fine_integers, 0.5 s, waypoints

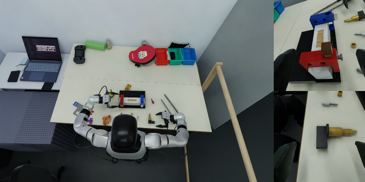R 193 -199 46, 0 86 -50, 100 -2 -4, 81. L 304 91 130, 18 -93 -31, -95 -9 -29, 80. Camera -155 -40 1126, 48 0 -88, 3 -100 2
19343,-19935,4625,-16123,-15497,-8871,8111,30366,9106,13024,14219,-16104,13439,8044

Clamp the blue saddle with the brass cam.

18756,-20355,4025,-16172,-15291,-8756,8166,30317,9062,13007,14214,-16092,13445,8177
